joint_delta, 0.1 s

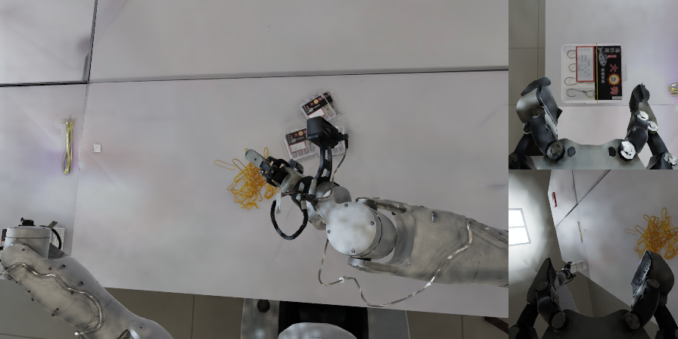R joints -25 -63 9 -112 64 37 -28, 408 125 253, 53 69 -49, -13 -50 -85, 107. L joints 80 -71 -141 -85 88 37 -60, 211 776 126, 0 71 -70, 100 0 0, 98. Camera 302 27 916, 13 18 -98, 3 -98 -18

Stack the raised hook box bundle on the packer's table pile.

R500500500500500500500501 L501499500498501501499509
